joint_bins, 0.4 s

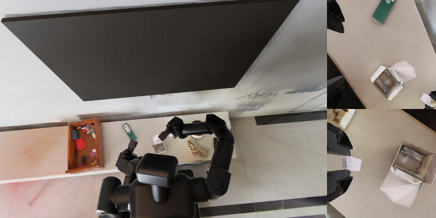R joints -82 -31 118 -102 -4 36 51, 393 -111 139, 0 -1 -100, 80 60 0, 28. L joints 20 8 -20 -135 -80 82 -87, 252 169 183, 26 -26 -93, -52 -85 10, 82. Camera 50 -22 1456, 40 -3 -92, -10 -100 -1

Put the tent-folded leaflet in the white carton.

145 142 104 108 107 198 117 78 128 128 128 128 128 128 128 254
